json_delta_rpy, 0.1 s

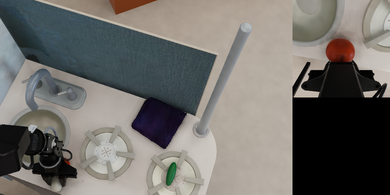R 187 36 26, -26 -4 -96, 18 -98 -1, 25. Camera 100 -204 886, 37 11 -92, 28 -96 0

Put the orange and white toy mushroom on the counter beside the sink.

{"arm": {"position": {"x": 0.3, "y": 0.3, "z": 0.1}, "rotation": {"roll": -0.2, "pitch": -0.2, "yaw": 0.2}, "grip": 0.66}}
